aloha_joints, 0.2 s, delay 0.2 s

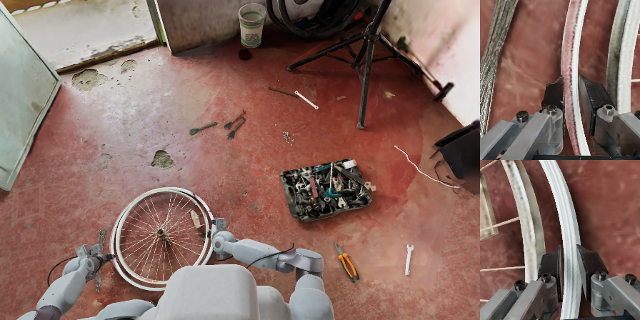R joints -35 77 -50 75 92 -9 49, 394 87 30, 38 22 -90, 4 -97 -22, 16. L joints 76 -23 1 -66 -93 24 2, 276 588 28, 30 -2 -95, 40 -90 14, 14. Camera 52 -48 1488, 46 -1 -89, -2 -100 0
[1.328, -0.406, 0.011, -1.159, -1.621, 0.419, 0.032, 0.14, -0.618, 1.341, -0.873, 1.311, 1.614, -0.151, 0.853, 0.16]

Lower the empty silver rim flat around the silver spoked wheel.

[1.311, -0.425, 0.021, -1.134, -1.604, 0.426, 0.039, 0.00, -0.604, 1.346, -0.904, 1.284, 1.632, -0.128, 0.836, 0.00]
